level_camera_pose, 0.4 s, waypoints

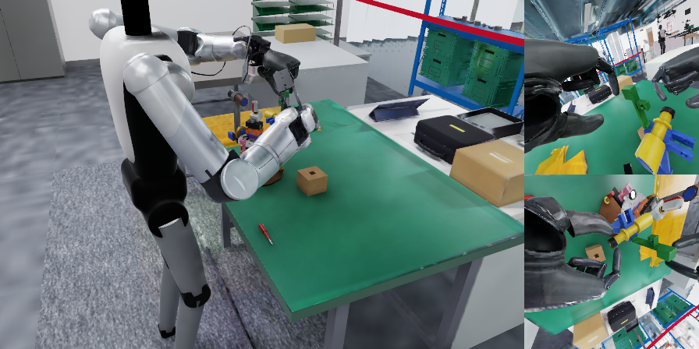R 77 495 1190, -48 55 68, 81 -2 59, 25, tips 69 133 65, 40 130 142, 26 99 68, 2 107 72, -20 113 68. L 75 456 1300, 32 91 -26, -57 41 71, 41, tips 54 -121 96, 5 -137 150, -8 -97 68, -29 -99 69, -49 -97 67. Camera 768, 0 51 86, 100 0 0
R519624547452555568581498559025t500500500i500500500m500500500r500500500l500500500 L519614575532591474443541571041t500500500i500500500m500500500r500500500l500500500

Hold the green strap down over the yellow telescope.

R519628538460567562583497556024t499500499 L517614573531591473443540572045t500500499i500501500
